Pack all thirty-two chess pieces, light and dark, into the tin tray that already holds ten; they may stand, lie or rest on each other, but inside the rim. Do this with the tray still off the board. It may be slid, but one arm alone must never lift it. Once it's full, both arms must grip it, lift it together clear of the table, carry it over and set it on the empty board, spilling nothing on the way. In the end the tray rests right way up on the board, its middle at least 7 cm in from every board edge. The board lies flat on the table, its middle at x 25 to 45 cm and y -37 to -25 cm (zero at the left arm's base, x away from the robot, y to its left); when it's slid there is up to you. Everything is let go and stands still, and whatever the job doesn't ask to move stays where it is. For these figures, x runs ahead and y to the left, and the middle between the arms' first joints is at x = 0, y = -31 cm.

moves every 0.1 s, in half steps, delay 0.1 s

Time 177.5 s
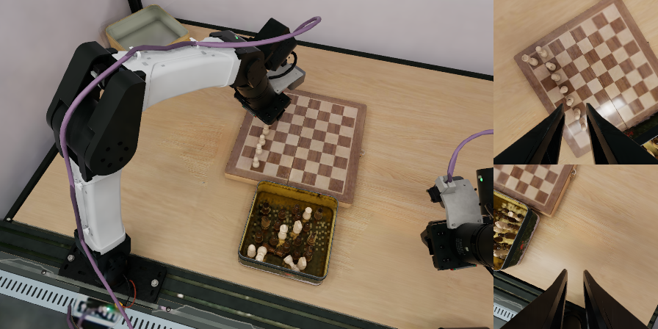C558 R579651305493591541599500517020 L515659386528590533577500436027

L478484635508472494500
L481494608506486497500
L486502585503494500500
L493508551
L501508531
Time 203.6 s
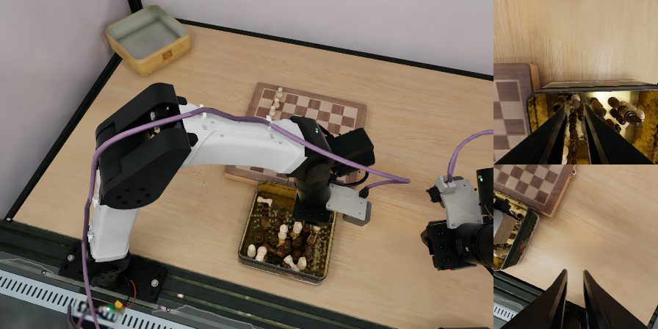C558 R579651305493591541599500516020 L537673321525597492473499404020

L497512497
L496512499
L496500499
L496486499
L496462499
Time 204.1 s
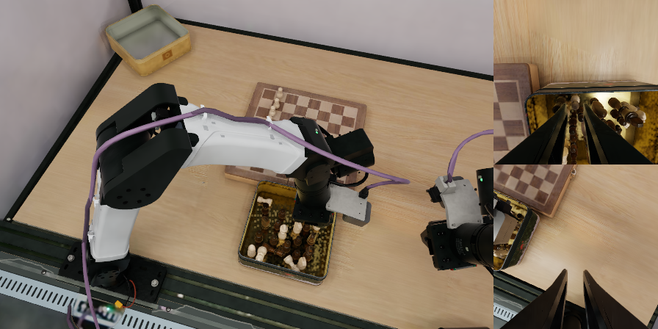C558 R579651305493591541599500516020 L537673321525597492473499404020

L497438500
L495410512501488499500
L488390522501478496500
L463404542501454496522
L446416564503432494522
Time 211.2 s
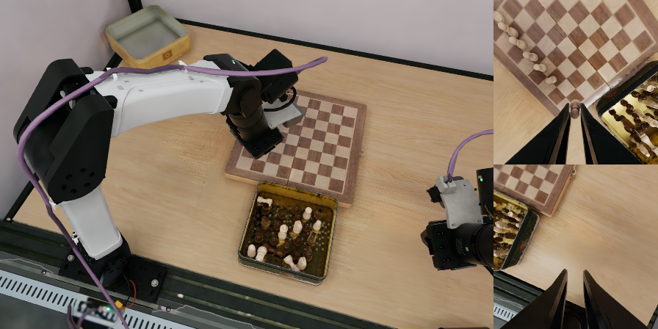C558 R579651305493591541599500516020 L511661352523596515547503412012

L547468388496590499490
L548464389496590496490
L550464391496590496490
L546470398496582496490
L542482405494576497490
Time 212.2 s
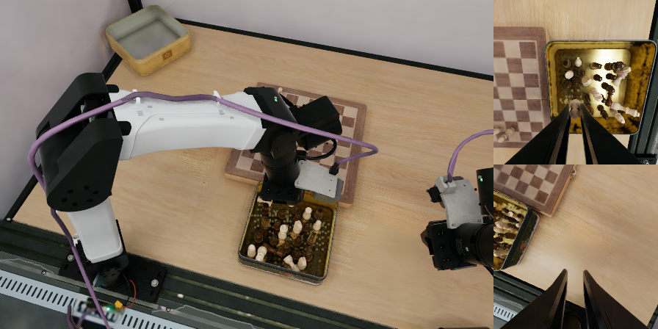C558 R579651305493591541599500516020 L522662327524597496476502403012

L505504480493504499490
L505502480493504499490
L503500479493504499490
L503498479493504499490
L503498479493504499490
L502498477493504499490
L502498477493504499490
L502498477493504499490
L502498477493504499490
L502498477493504499490
L502498480493504499490
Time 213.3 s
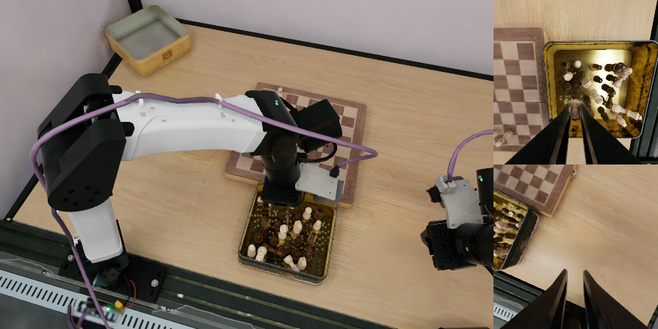C558 R579651305493591541599500516020 L523663326524597495475501403012

L501498487496502499490
L500498494
L498498496
L500496497
L500496497
L500496497
L500496497
L500496497
L500496497
L500496497
L499496499
L499496499
hold
L500512500
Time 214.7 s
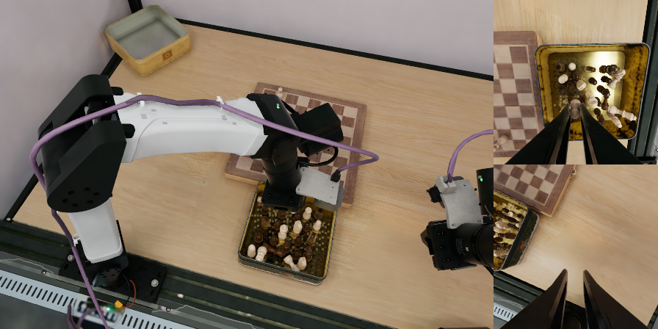C558 R579651305493591541599500516020 L523663324524597493474499404012

L500528503
L500542503
L506548505
L510544507
L512542508
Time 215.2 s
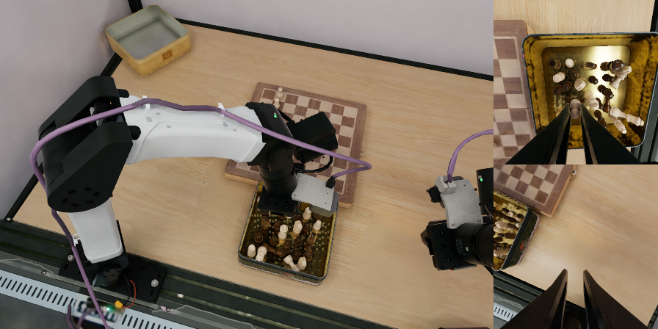C558 R579651305493591541599500516020 L522670324524597492474499404012

L510532507
L509524505
L509516505
L507512504
L504512504499500501514
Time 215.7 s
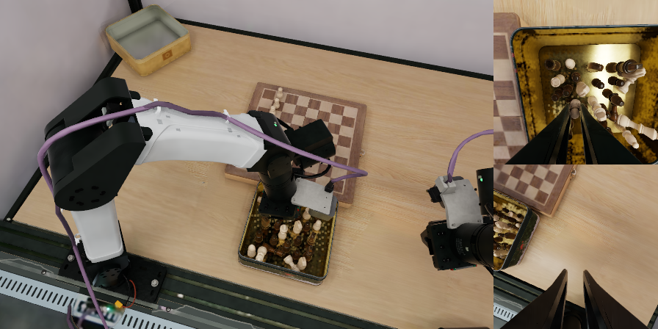C558 R579651305493591541599500516020 L523672324525597493474500404012

L503510503499500501510
L501510501499500501509
L502508504
L503508503
L502508504
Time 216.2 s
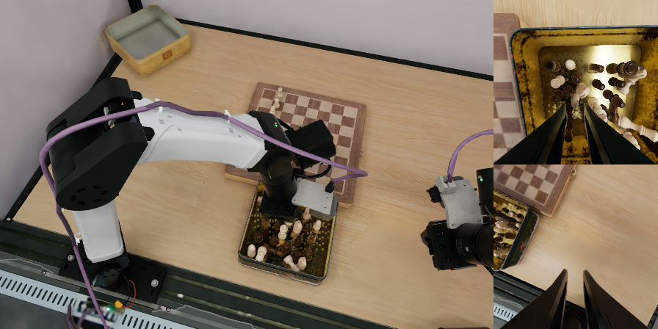C558 R579651305493591541599500516020 L523672324525597492474499404022

L502498504
L502486504
L502464504
L502442504
L503416517501490499500
L501398525501480496500
L486406550503454494520
L473422573503432494520
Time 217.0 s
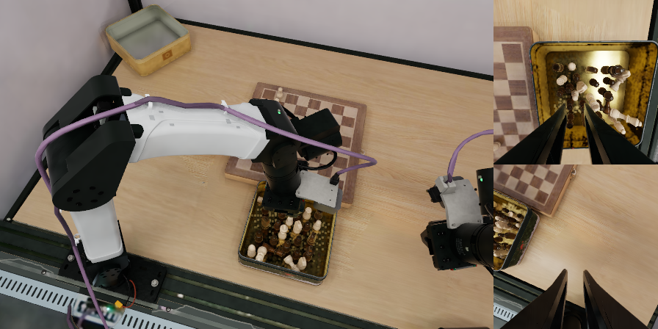C558 R579651305493591541599500516020 L523661326526596494482499402034

L464450595503414497513
L462470606504408498500
L465482609506404497500
L465486612507404495500
L466488613510402493500
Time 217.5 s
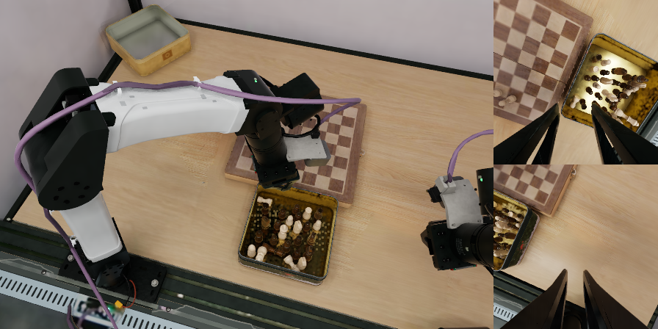C558 R579651305493591541599500516020 L517658340526596505528498404041

L465490615511402494500
L462494615511408494500
L462496615510414495500
L466502613508438497500
L472508607508460500500
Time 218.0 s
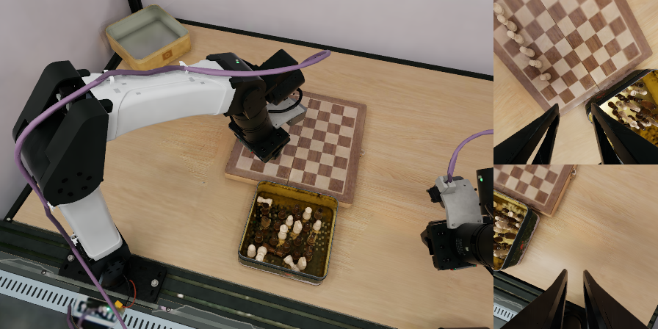C558 R579651305493591541599500516020 L510659356522596518570498429041

L484508594510478498500
L492506582513488498500
L501502564513494498500
L506502549513498498500
L507496542511500497500
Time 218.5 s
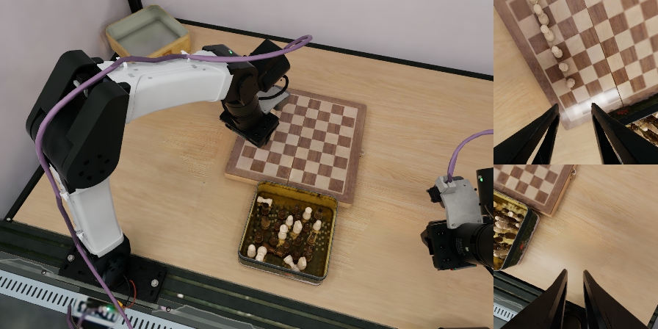C558 R579651305493591541599500516020 L507664365520596520577498436041

L507490537511500497500
L501490534510498498500
L501492531510498501500
L500492530508498500500
L500492530508498500500
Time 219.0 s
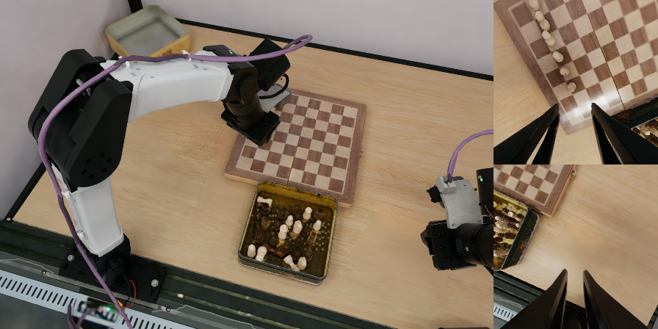C558 R579651305493591541599500516020 L508663366521595521576498435041

L500492530508498500500
L500492530507498501500
L500492527507498501500
L501492525507498501500
L501490523507498501500
L502490521507498501500
L502490521507498501500
L502490521507498501500
L502490521508498500500
L502490521507498501500
L502490521507498501500
L502490521507498501500
L502490521507498501500
L502490521507498501500
L502490521507498501500
L502490521507498501500
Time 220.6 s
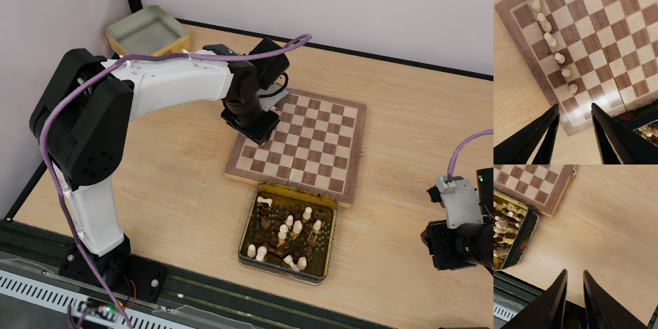C558 R579651305493591541599500516020 L508663367521595522576498435041

L502492518506498500500
L498496511
L496500507
L497500506
L499500504
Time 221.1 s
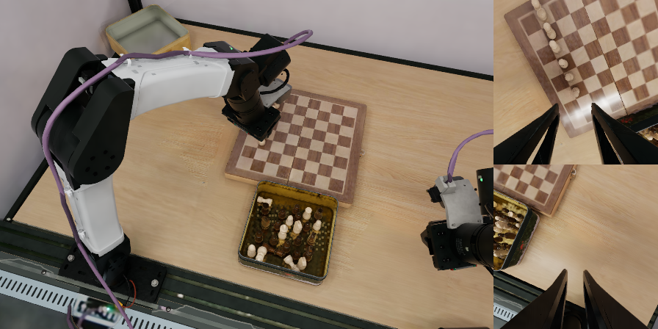C558 R579651305493591541599500516020 L508663369521595524577499436041

L502512507
L505522513
L508534515
L506544514
L505542513
L500542508
L497538503
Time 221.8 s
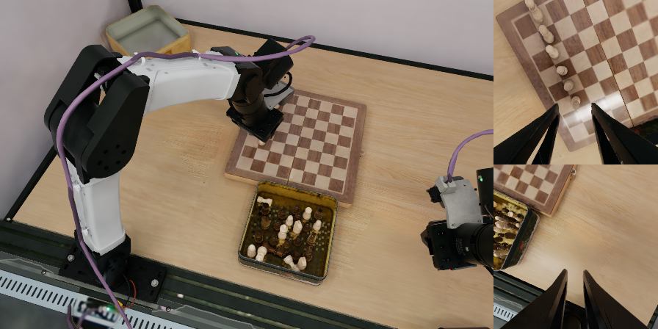C558 R579651305493591541599500516020 L511668372522594525577499436041

L491538497
L491530495
L490524493
L488520492
L488520492
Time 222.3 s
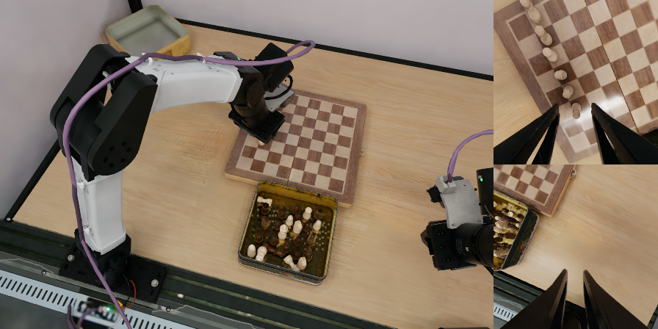C558 R579651305493591541599500516020 L511670373522594526577499436041

L487520491
L487522491
L487522491
L487522491
L485520489497500506500
L485520489497500506500
L487518491
L490514493
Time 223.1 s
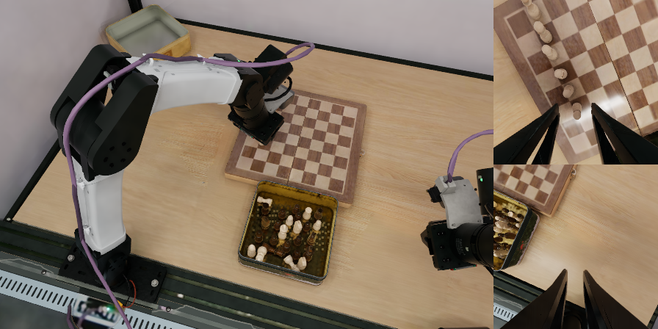C558 R579651305493591541599500516020 L511671373521594526577500436041

L493512493
L493510493
L496508496
L496508496
L496508496
L496506496
L496508496
L496506496
L496506496
L496506496
L496506496
L496506496
L496504496
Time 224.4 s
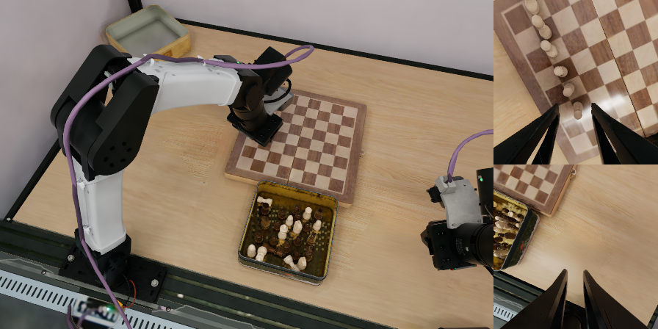C558 R579651305493591541599500516020 L510672372520595525577500436041

hold
L500500500500500500460
L500500500500500500460
L500500500500500500476
L499500499500500500491
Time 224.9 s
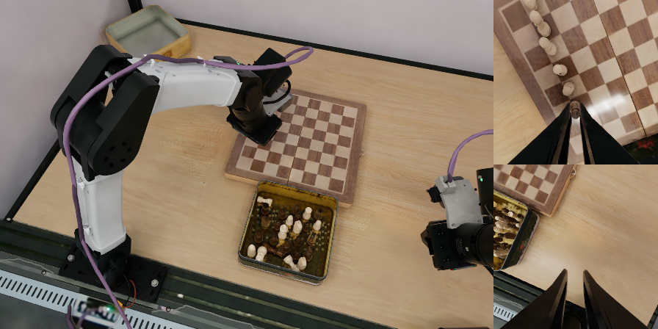C558 R579651305493591541599500516020 L510672372520595525577500436010

L499500499500500500491
L499500499500500500491
L499486499
L497472497
L495448493
L495422490
L499400472500516500491
L507380457503534497491
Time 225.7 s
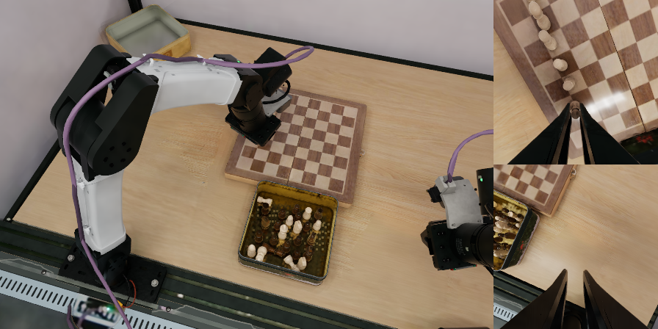C558 R579651305493591541599500516020 L508668370518596523575501434010

L514394429503556497491
L518420405500572500491
L525450384497584500491
L525468376494590500491
L519480373493592502491
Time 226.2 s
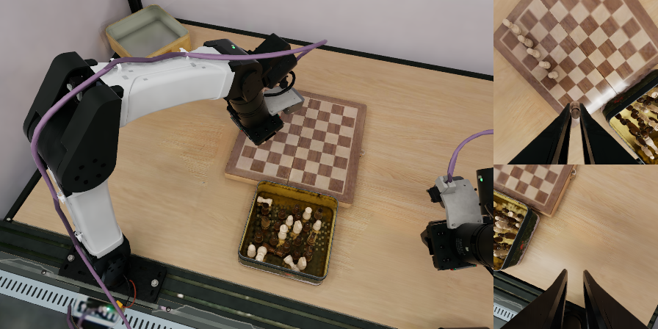C558 R579651305493591541599500516020 L511658358524596517547503412010

L516482373492592503491
L519482373493592502491
L518482372493592502491
L512490381492584500491
L509498391492574500491
